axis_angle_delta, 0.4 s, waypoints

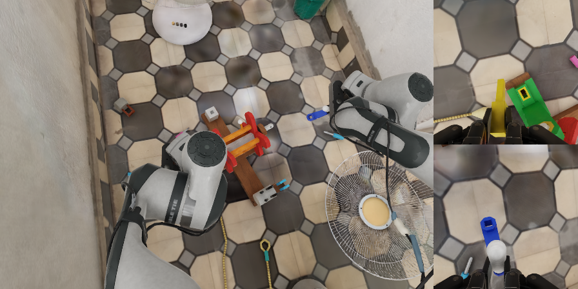R 598 -425 171, 29 2 -96, 95 -14 29, 19. L 447 79 200, 4 3 -100, 98 -19 3, 20. Camera 308 115 1003, 27 -14 -95, -21 -97 8

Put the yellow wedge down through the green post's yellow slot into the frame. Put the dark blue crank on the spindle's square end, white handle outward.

right position: -5.4 4.1 -4.4; rotation: 0.95 -0.03 -0.31 25.0; gripper: 0.0
left position: 4.3 0.4 -3.7; rotation: -0.94 0.08 0.34 27.1; gripper: 0.0
